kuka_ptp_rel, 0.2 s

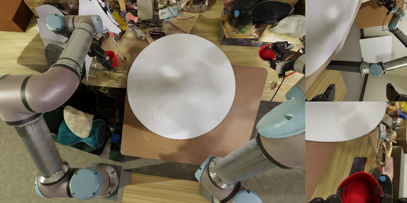R joints 51 -70 110 -153 -41 34, 683 -432 201, 69 40 -60, 54 27 80, 54. L joints 97 -52 69 -46 -137 -112, 532 310 210, -50 -80 -33, -17 -28 94, 88. Camera 82 0 982, 35 11 -93, 13 -99 -7

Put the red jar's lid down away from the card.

R: PTP_REL {A1 -0.03, A2 6.76, A3 -9.32, A4 9.01, A5 -2.89, A6 9.29}
R: GRIP(87.5)
